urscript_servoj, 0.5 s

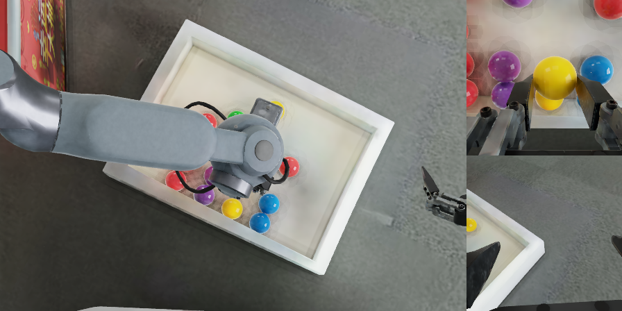R joints -120 49 44 114 33 -3 -7, 310 -340 240, 79 21 -58, 27 -96 1, 101. L joints 5 -74 83 -90 -134 19 -60, 282 -20 94, 0 0 -100, -36 -93 0, 37. Camera 122 -8 1188, 19 1 -98, 4 -100 0
servoj([-2.0983, 0.8514, 0.7614, 1.9850, 0.5829, -0.0459, -0.1303]) # right
rq_move(0) # right
servoj([0.0806, -1.2874, 1.4465, -1.5657, -2.3358, 0.3266, -1.0512]) # left
rq_move(162) # left

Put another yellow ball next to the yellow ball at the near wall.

servoj([0.1472, -1.3035, 1.4456, -1.4823, -2.2383, 0.3811, -0.9943]) # left
rq_move(174) # left
